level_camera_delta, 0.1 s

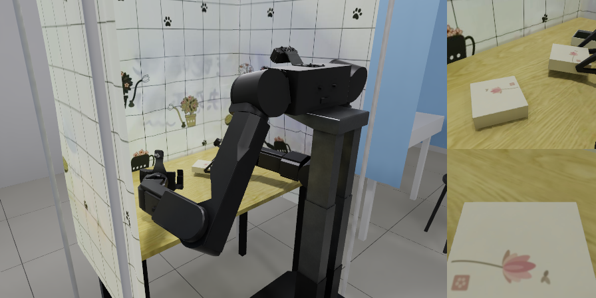R -63 563 1307, -86 46 21, 24 3 97, 88. L -207 472 1025, 3 17 98, 100 0 -4, 99. Camera 598, 0 34 94, 100 0 0

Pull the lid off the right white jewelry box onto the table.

R516517509502500495497 L500500500500500500500
